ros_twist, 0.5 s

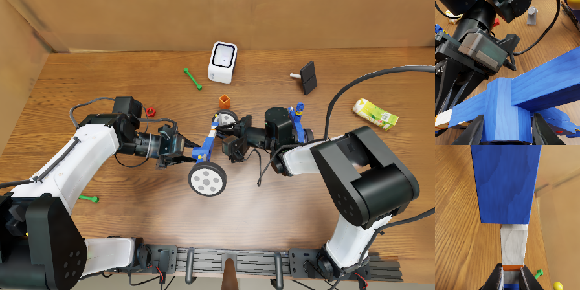R 349 40 116, 29 93 -23, 57 3 82, 13. L 253 97 184, 1 -91 -42, -99 6 -14, 33. Camera 42 6 748, 38 5 -92, 2 -100 -5

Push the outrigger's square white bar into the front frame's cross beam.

right_twist: {linear: {x: -0.010, y: 0.009, z: 0.001}, angular: {x: 0.02, y: 0.04, z: 0.01}}
right_gripper: {position: 0.000}
left_twist: {linear: {x: 0.000, y: 0.000, z: 0.000}, angular: {x: 0.00, y: 0.00, z: 0.00}}
left_gripper: {position: 0.012}
